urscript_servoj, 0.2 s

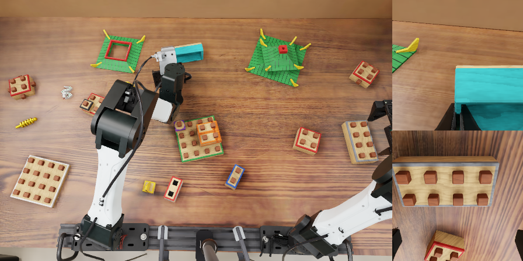R joints -40 111 92 -77 -5 44, 265 -460 114, -2 14 -99, -100 -7 1, 94. L joints -22 138 68 48 -30 -11, 556 130 25, 93 19 -31, 20 -98 0, 4. Camera -7 14 837, 36 2 -93, 2 -100 -1
servoj([-0.7032, 1.9292, 1.6014, -1.3467, -0.0845, 0.7737]) # right
rq_move(3) # right
servoj([-0.3757, 2.4005, 1.1911, 0.8421, -0.5287, -0.1864]) # left
rq_move(245) # left

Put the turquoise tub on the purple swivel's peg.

rq_move(0) # right
servoj([-0.3772, 2.2725, 1.2074, 0.6708, -0.5221, -0.1717]) # left
rq_move(255) # left
